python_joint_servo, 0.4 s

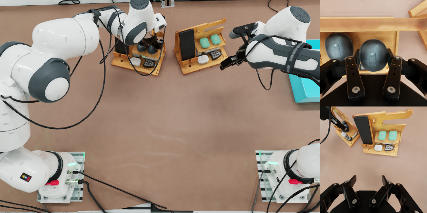R joints 3 -13 25 -145 31 142 -19, 416 -258 217, 8 32 -95, 41 -87 -26, 88. L joints -27 40 -10 -90 9 136 -25, 592 88 100, 10 -7 -99, -29 -96 4, 51. Camera -48 26 1045, 32 2 -95, -1 -100 -3
right.servo_j([0.046, -0.222, 0.442, -2.527, 0.539, 2.479, -0.340])
right.gripper.move(0.088)
left.servo_j([-0.471, 0.700, -0.177, -1.566, 0.160, 2.378, -0.441])
left.gripper.move(0.051)

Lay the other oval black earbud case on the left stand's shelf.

left.servo_j([-0.474, 0.761, -0.174, -1.498, 0.163, 2.366, -0.435])
left.gripper.move(0.011)
